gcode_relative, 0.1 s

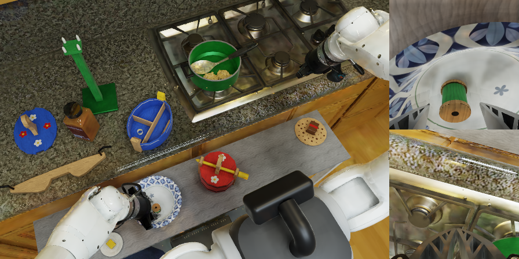R 404 -391 209, 37 -7 -93, -19 97 -15, 0. L 271 219 -81, 2 -37 -93, 100 6 0, 51. Camera 1 194 977, 42 -20 -89, -43 -90 0

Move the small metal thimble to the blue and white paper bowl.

T2 G91 G1 X-0.2 Y-0.1 Z9.7 A0.0 B0.0 C0.0 S52.0
